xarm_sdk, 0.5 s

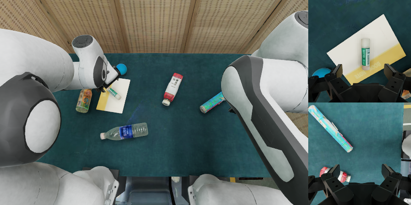R 327 -257 319, -1 2 -100, -100 4 1, 85. L 466 252 97, 2 -2 -100, -78 62 -3, 85. Camera 83 -9 856, 37 4 -93, 7 -100 -1
right.set_servo_cartesian([327.1, -257.4, 319.4, 179.7, 1.0, -92.1])
right.set_gripper_position(849)
left.set_servo_cartesian([466.0, 252.3, 96.9, -178.2, 0.0, -128.6])
left.set_gripper_position(848)

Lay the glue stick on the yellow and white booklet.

left.set_servo_cartesian([453.7, 252.3, 100.4, -179.4, -0.1, -128.1])
